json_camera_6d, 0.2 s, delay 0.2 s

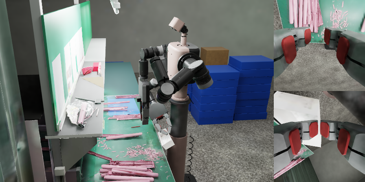R 241 330 2016, 40 83 -39, 88 -47 -11, 9. L 45 184 1590, 2 93 35, -11 -35 93, 39. Camera 1027, 0 -94 -34
{"right": {"position": [0.241, 0.330, 2.016], "rotation": [0.275, 0.295, 0.915, 0.875, -0.471, -0.112], "gripper": 0.009}, "left": {"position": [0.045, 0.184, 1.590], "rotation": [-0.994, 0.061, -0.096, -0.111, -0.350, 0.930], "gripper": 0.039}}

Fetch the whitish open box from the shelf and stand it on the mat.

{"right": {"position": [0.240, 0.334, 2.018], "rotation": [0.277, 0.291, 0.916, 0.876, -0.468, -0.116], "gripper": 0.009}, "left": {"position": [0.045, 0.184, 1.590], "rotation": [-0.993, 0.060, -0.097, -0.112, -0.351, 0.930], "gripper": 0.023}}
